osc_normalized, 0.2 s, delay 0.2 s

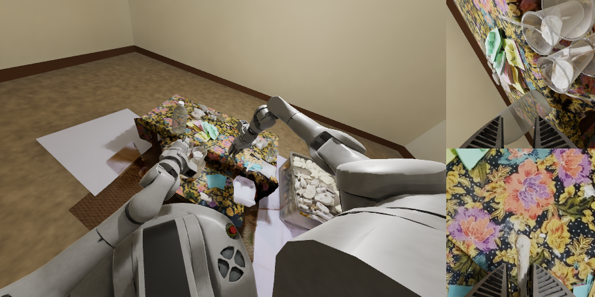R 539 -435 137, 25 4 -97, -6 -100 -6, 26. L 561 -144 251, 84 -37 -40, -9 63 -77, 34. Base. Head -26 48. Camera 46 -1 766, 59 -43 -69, -37 -90 24

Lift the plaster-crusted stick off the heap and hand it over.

[0.013, -0.005, -0.032, 0.000, 0.000, 0.000, 0.53, 0.000, 0.000, 0.000, 0.000, 0.000, 0.000, 0.40, 0.000, 0.000, 0.000, 0.000, 0.000]
